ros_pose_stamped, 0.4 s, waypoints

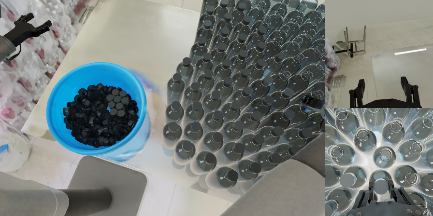R 505 -702 236, 49 -13 -86, -26 -97 0, 27. L 574 222 231, 97 -15 -21, -15 -99 0, 72. Camera 169 -362 799, 34 12 -93, 29 -96 -1
right_pose: {position: {x: 0.5052, y: -0.7018, z: 0.2365}, orientation: {x: 0.957, y: -0.125, z: 0.258, w: 0.033}}
right_gripper: {position: 0.0268}
left_pose: {position: {x: 0.5737, y: 0.2221, z: 0.2309}, orientation: {x: 0.777, y: -0.059, z: 0.625, w: 0.047}}
left_gripper: {position: 0.0723}

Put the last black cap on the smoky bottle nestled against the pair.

right_pose: {position: {x: 0.5036, y: -0.7028, z: 0.2284}, orientation: {x: 0.959, y: -0.127, z: 0.252, w: 0.036}}
right_gripper: {position: 0.0142}
left_gripper: {position: 0.0724}
